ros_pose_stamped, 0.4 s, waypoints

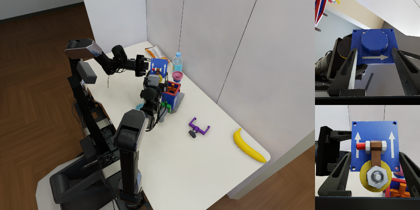R 341 4 253, 64 73 23, 75 -66 0, 80. L 341 58 254, 53 -82 20, 40 45 80, 58. Camera -15 -563 831, 34 54 -77, 85 -53 0
right_pose: {position: {x: 0.3408, y: 0.0038, z: 0.2533}, orientation: {x: -0.566, y: -0.256, z: -0.713, w: 0.325}}
right_gripper: {position: 0.0798}
left_pose: {position: {x: 0.3411, y: 0.0579, z: 0.2542}, orientation: {x: 0.526, y: 0.354, z: -0.016, w: 0.774}}
left_gripper: {position: 0.0580}

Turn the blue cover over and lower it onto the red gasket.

right_pose: {position: {x: 0.3407, y: 0.0040, z: 0.2532}, orientation: {x: -0.566, y: -0.256, z: -0.713, w: 0.325}}
right_gripper: {position: 0.0392}
left_pose: {position: {x: 0.3611, y: 0.0316, z: 0.2583}, orientation: {x: 0.524, y: 0.356, z: -0.019, w: 0.773}}
left_gripper: {position: 0.0590}
